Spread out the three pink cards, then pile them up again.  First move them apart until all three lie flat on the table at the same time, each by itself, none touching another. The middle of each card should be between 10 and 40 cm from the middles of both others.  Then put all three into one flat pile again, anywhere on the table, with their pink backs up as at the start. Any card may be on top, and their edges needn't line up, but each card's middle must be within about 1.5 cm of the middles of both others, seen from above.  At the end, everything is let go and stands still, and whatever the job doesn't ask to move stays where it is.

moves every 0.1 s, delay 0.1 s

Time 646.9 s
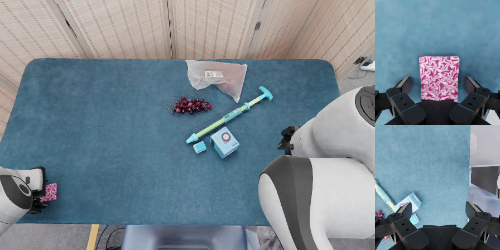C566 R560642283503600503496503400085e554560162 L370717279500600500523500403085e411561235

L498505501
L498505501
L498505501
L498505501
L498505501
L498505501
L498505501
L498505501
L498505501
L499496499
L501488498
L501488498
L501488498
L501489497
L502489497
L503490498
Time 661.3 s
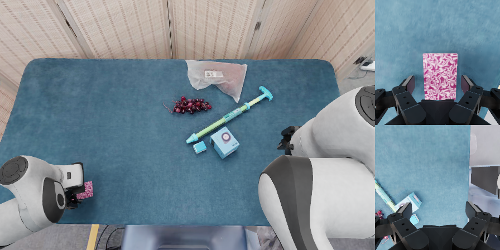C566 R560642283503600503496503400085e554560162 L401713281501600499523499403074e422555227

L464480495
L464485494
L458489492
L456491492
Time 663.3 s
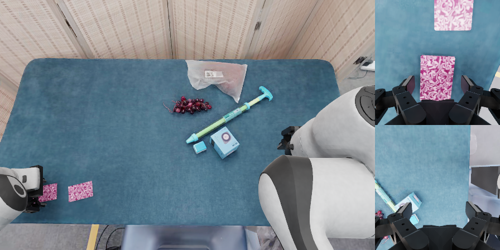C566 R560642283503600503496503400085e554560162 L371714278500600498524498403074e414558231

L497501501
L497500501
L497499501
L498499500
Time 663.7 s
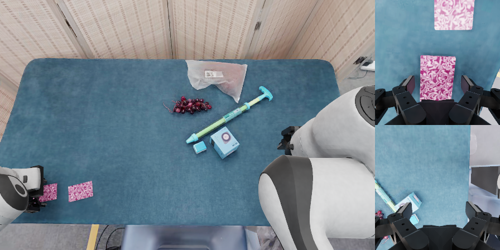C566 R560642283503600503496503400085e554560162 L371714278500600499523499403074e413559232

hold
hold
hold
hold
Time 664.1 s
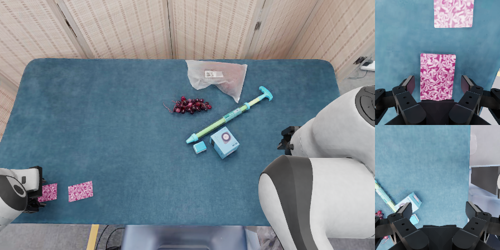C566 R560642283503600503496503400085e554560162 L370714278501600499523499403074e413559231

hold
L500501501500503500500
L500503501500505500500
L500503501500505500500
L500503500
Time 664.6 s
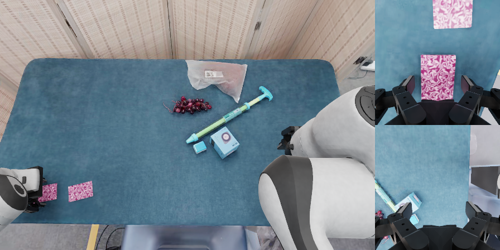C566 R560642283503600503496503400085e554560162 L370714279501600500519500402074e413559231

L499503500
L499503500
L499502500
L499502500
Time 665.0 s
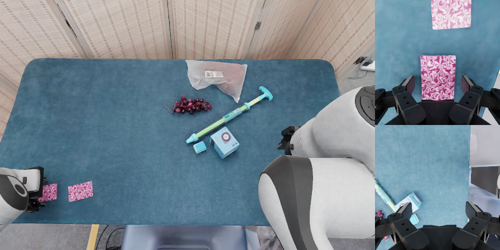C566 R560642283503600503496503400085e554560162 L371714279501600500518499402074e413559232

L499502500
hold
hold
hold
hold
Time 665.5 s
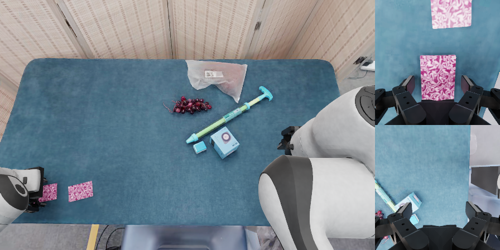C566 R560642283503600503496503400085e554560162 L370715279501600499518499402074e412559232

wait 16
L500499499
hold
hold
hold
hold
hold
hold
L500498500
hold
hold
hold
hold
hold
hold
hold
hold
hold
hold
L501500499500500500471
L501501498500500500471
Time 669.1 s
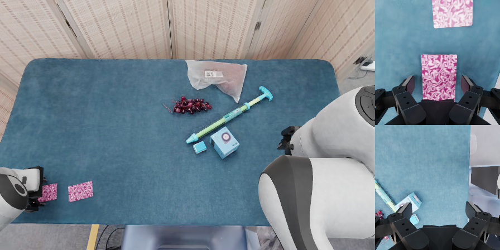C566 R560642283503600503496503400085e554560162 L370714279500600500518500402074e413559232

L501501498500500500471
L501501498500500500487
L502504496
L502504496
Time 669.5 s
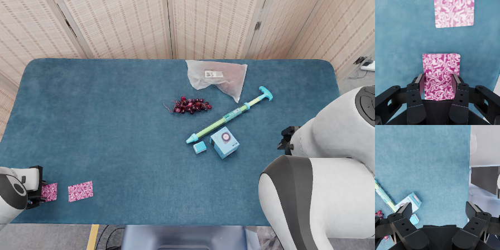C566 R560642283503600503496503400085e554560162 L370714279500600500518500402045e413559231

L501504497
L501503498
L501503498
L501503498
L500503498
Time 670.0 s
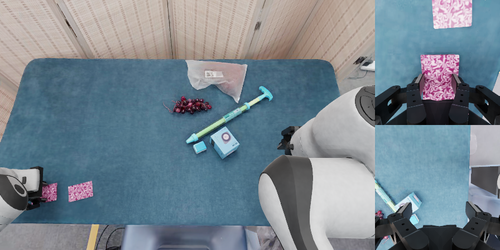C566 R560642283503600503496503400085e554560162 L370714279500600500518500402045e413559231

L500503499
L499502500
L498502501
L498501502
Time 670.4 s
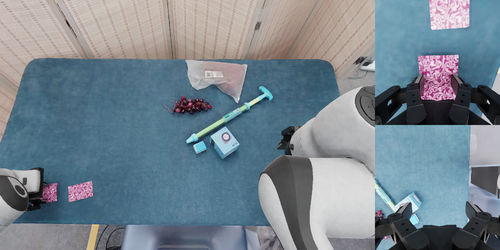C566 R560642283503600503496503400085e554560162 L371714278501600500518500402045e413559231

L498501502
L498501502
L498501502
L498501502
L498494502
L498487502
L498486502500500501540
L499486502500500501540
L501486503500500500540
L503486505500499500527
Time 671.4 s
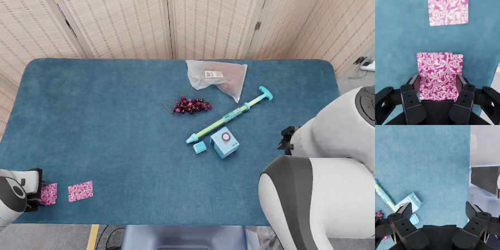C566 R560642283503600503496503400085e554560162 L369714277500600499518499402071e413559231

L504486505500499500514
L504486505
L504486505
L505487505
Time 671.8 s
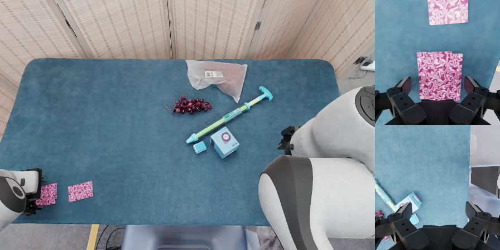C566 R560642283503600503496503400085e554560162 L369713278500600499518499402085e413558230

L504490504
L502494501
L501498499
L500502497
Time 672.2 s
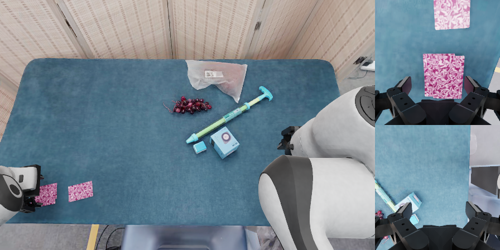C566 R560642283503600503496503400085e554560162 L370710279500600500518500402085e415557228

L501503497
L501504497
L501504498
L501503498
L500503499
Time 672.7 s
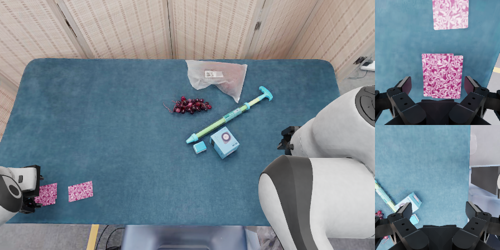C566 R560642283503600503496503400085e554560162 L370710279500600499519499402085e415557227

L499502500
L499502501
L499502501
L499502501
L499506497e497502505
L501514490e494505509
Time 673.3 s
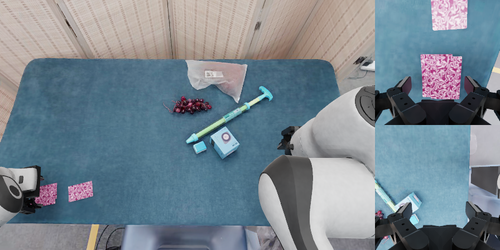C566 R560642283503600503496503400085e554560162 L371710278500600499519499402085e414557228

L502518485e493506512
L501516487e493505511
L500511492
L499506498
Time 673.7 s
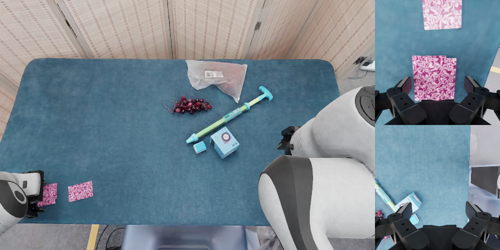C566 R560642283503600503496503400085e554560162 L371714274499600498519499402085e414558229

L498503501
L498502502
L498502501
L498502501
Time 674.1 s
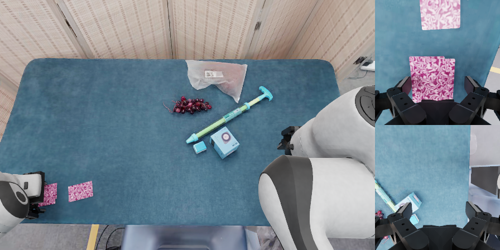C566 R560642283503600503496503400085e554560162 L372714275500600499519499402085e413558230

L498502500
L498502501
L499501501
L499501502
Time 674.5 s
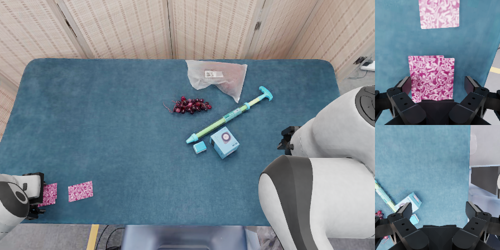C566 R560642283503600503496503400085e554560162 L371715274500600499519499402085e413558230

L499500502
L499500502
L499499502
hold
hold
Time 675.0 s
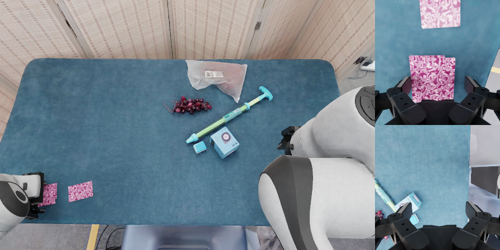C566 R560642283503600503496503400085e554560162 L371715275500600500518500402085e413558230

hold
L501500500500501500460
L501500500500501500460
L501500500500500500461
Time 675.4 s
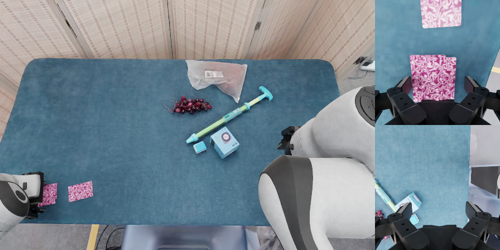C566 R560642283503600503496503400085e554560162 L371715275500600500518500402069e413558230

L501500500500500500476
L501500500500500500492
L501500499500500499493
L501500499500500499493
L501500499500500499493
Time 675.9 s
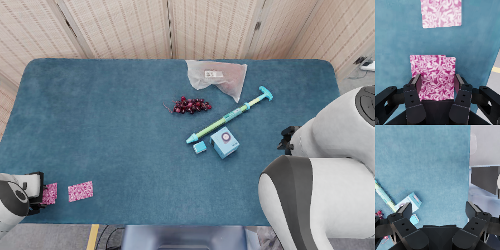C566 R560642283503600503496503400085e554560162 L371715275500600500518500402052e413558230

L501492499500500500460
L501483499
L505476505
L508469511
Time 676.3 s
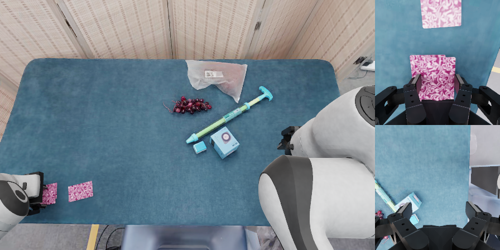C566 R560642283503600503496503400085e554560162 L371714275500600499517499402052e414558230

L517471523
L524476532
L527482535
L529488537
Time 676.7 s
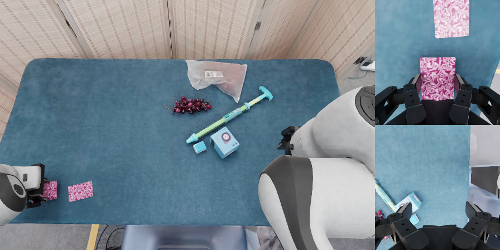C566 R560642283503600503496503400085e554560162 L376709283501600500517500402052e416556228

L529491538
L526493537
L524496538
L523499539
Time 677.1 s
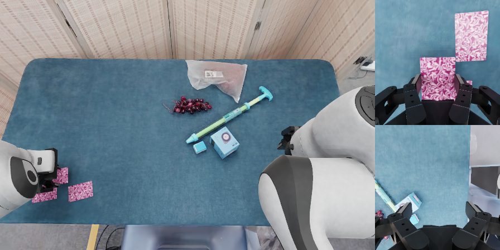C566 R560642283503600503496503400085e554560162 L385707295501600502517501401052e419557230

L521501538
L522503539
L520504537
L518504534
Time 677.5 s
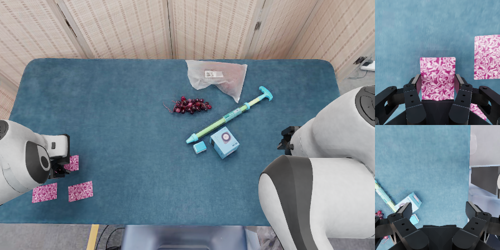C566 R560642283503600503496503400085e554560162 L392707306501600501517501401052e421559235

L514503528
L510505522
L506506517
L504507513
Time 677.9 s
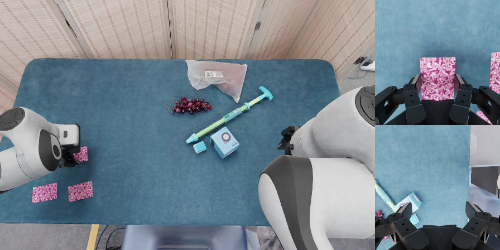C566 R560642283503600503496503400085e554560162 L397709313501600501517501401052e422561240

L502506510
L501506507
L499506506
L499506504
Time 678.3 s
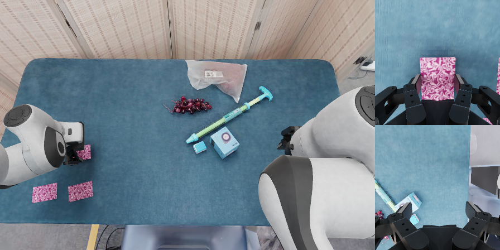C566 R560642283503600503496503400085e554560162 L398711315502600500516499401052e421563243

L498507504
L498506505
L498504505
L498501506
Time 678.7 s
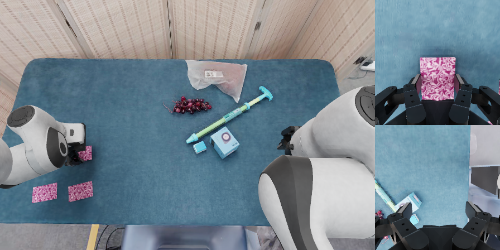C566 R560642283503600503496503400085e554560162 L398714314501600499516499401052e421564245

L498499506
L498497506
L498497505
L498497505
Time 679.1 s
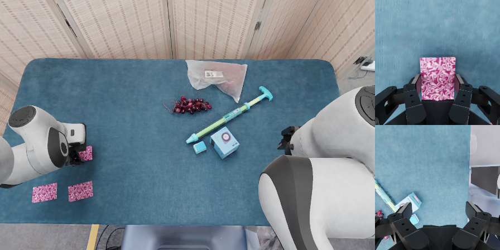C566 R560642283503600503496503400085e554560162 L398714315501600499517499401052e421564246

L499498504
L499498502
hold
hold
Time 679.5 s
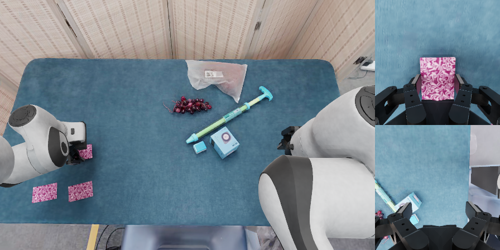C566 R560642283503600503496503400085e554560162 L398714316500600500519500402052e421564246

L498499499
L498499499
L498499499
L498499499
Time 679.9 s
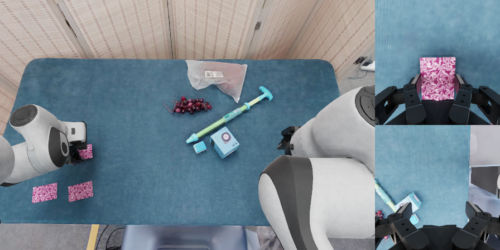C566 R560642283503600503496503400085e554560162 L398714316500600500518500402052e421564246

hold
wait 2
L501502499
L501505499
L500505499500500500514
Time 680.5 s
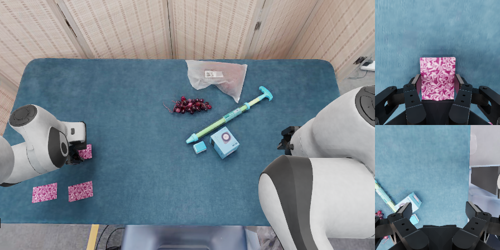C566 R560642283503600503496503400085e554560162 L398714316500600500518500402052e421564246

L500505499500500500514
L500503499500500499527
L500501499499500499524
L500493499500500499513
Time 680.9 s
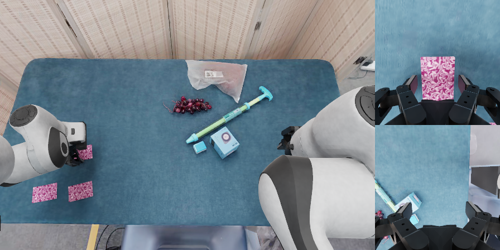C566 R560642283503600503496503400085e554560162 L398714316500600500518500402074e421564246

L500484499
L501479493
L502475485
L505479469499499499500
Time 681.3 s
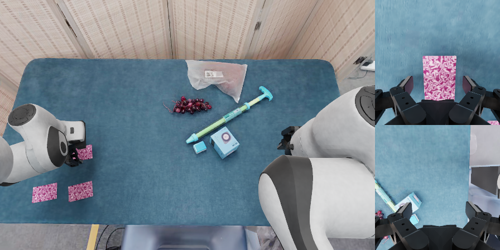C566 R560642283503600503496503400085e554560162 L397712317500600501518501402079e422563244

L508484453
L510489446
L512491442499498499500
L511491442
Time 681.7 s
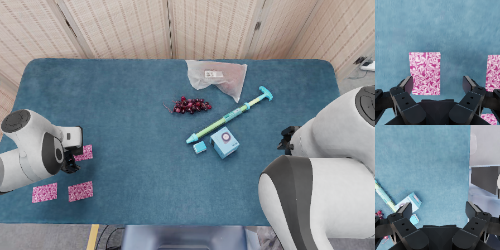C566 R560642283503600503496503400085e554560162 L398710306500600499519499402079e422560237

L511491447
L510493447501498500500
L510494449
L509495453
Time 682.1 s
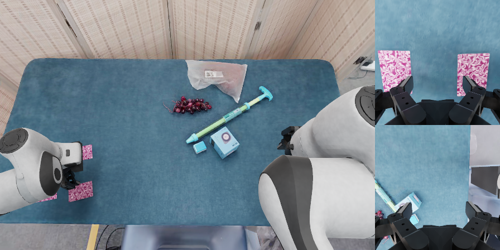C566 R560642283503600503496503400085e554560162 L400710293500600498521498402079e423557230

L508495461502498500500
L507498468
L506500474
L505502478
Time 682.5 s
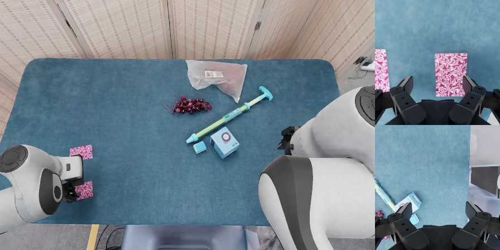C566 R560642283503600503496503400085e554560162 L402711284500600498522499402079e423555226

L503502483
L502502487
L501504490
L500506492
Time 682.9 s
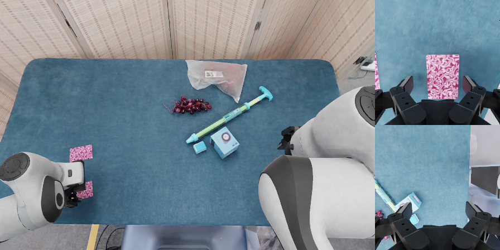C566 R560642283503600503496503400085e554560162 L403712282499600499522499402079e423555226

L500509493
L500512493
L500511493
L501510493
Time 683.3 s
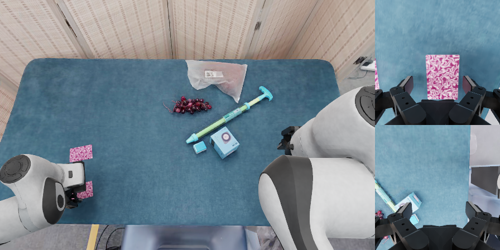C566 R560642283503600503496503400085e554560162 L402713282499600500522500403079e423555227

L501507494
L500505494
L500504495
L500504495
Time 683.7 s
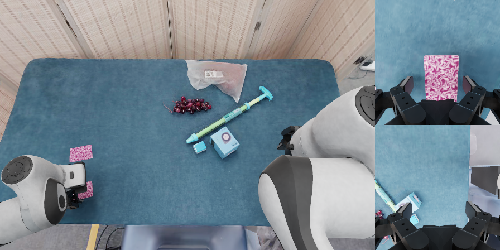C566 R560642283503600503496503400085e554560162 L403714281499600500523500403079e423556229

L500504495
L499503495
L499502496
hold
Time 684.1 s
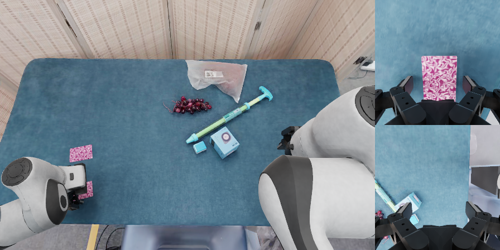C566 R560642283503600503496503400085e554560162 L403715280500600499522500403079e423556229

hold
hold
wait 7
L500500501500499500491
L500502501500499500491
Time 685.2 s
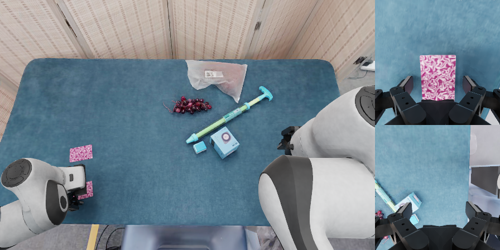C566 R560642283503600503496503400085e554560162 L403715280500600500522500403079e423556230

L500501501500499500483
L501501501500499500492
L501501500500499500484
L501501500500499500492
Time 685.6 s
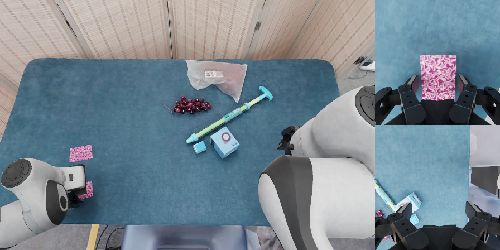C566 R560642283503600503496503400085e554560162 L403715280500600500523500403062e423556229

L501501500500500500483
L500499500500500500491
L500499500500500500491
L500499501500500500493
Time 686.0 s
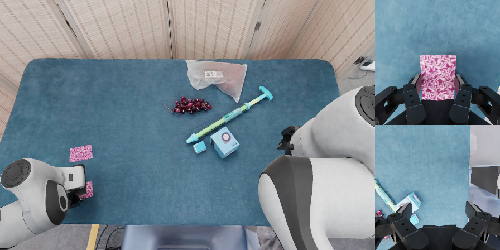C566 R560642283503600503496503400085e554560162 L403715280500600500523500403052e423556229

L500499501500500500493
L500499501500500500493
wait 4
L500490501500500500460
L500482501
L494473500
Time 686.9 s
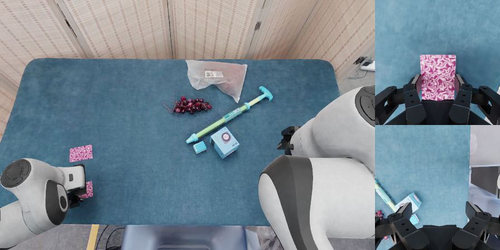C566 R560642283503600503496503400085e554560162 L402715280500600500523500403052e423555227

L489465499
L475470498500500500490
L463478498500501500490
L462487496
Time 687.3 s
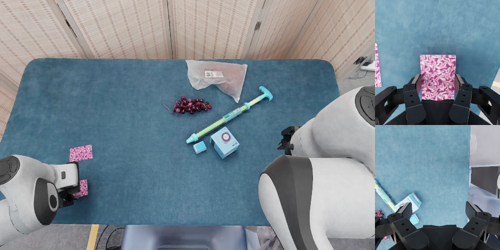C566 R560642283503600503496503400085e554560162 L398707281500600501523501403052e423554221

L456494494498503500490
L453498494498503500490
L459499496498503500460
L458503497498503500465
